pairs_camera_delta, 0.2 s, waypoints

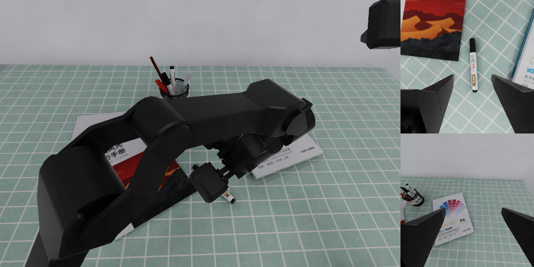R 324 -162 421, -9 -15 98, 100 -4 9, 86. L 48 86 540, -29 43 86, 75 -46 48, 58. Camera 543, 4 -68 -73

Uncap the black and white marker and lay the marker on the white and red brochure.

R: position x=+0 y=+0 z=+0 | L: position x=+14 y=+13 z=+11 rotation rx=+0.6 ry=-3.0 rz=-0.6 grip=-1
